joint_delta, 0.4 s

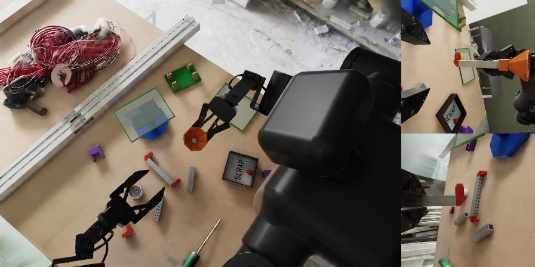R joints 9 -23 24 -147 -157 -39 -68, 275 41 194, 14 86 -50, -98 5 -18, 18. L joints -82 79 -125 -93 46 -46 -51, 295 213 162, -7 -91 -40, -98 14 -16, 67. Camera 137 185 964, 17 -22 -96, -79 -62 0

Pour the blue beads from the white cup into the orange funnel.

R520519437517470468499482 L519483578553448583450501
